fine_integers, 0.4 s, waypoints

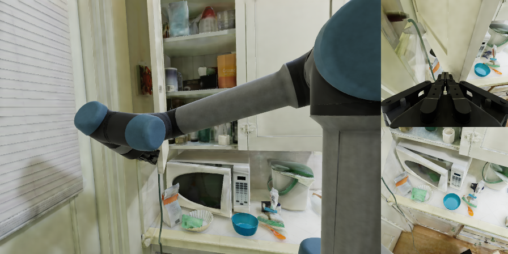R 455 217 383, 50 -65 -57, -79 -61 0, 1. Camera -157 427 554, 85 -52 -9, -52 -85 -3
45493,21690,38281,22210,-10833,11599,115

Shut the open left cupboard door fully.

44618,19295,38281,22316,-10780,11596,2
